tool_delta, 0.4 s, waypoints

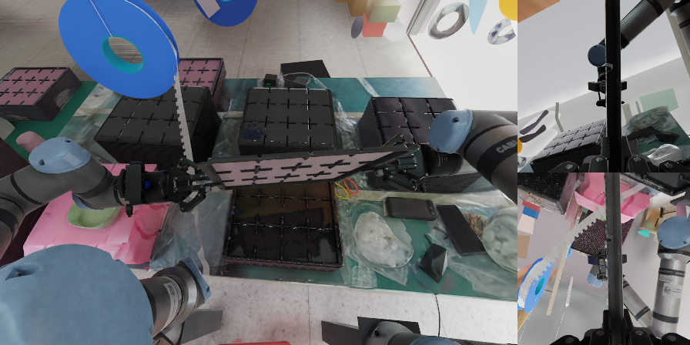R 223 409 270, -100 5 -6, 7 35 -93, 12. L -119 426 252, 100 -6 6, 8 37 -92, 12. Camera 764, -4 84 54, 100 5 0

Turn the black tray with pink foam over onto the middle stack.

R499499500500500395488 L500500500500500605493
